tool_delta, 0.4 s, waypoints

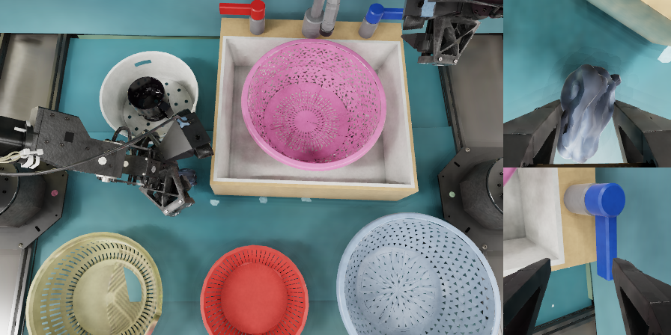R 276 493 405, -28 82 49, 8 -49 87, 43. L -135 641 163, 27 95 13, 50 -2 -87, 34. Camera 677, 0 96 28, 100 0 0

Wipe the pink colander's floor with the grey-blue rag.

R497523508497499512501 L493499510501499501466
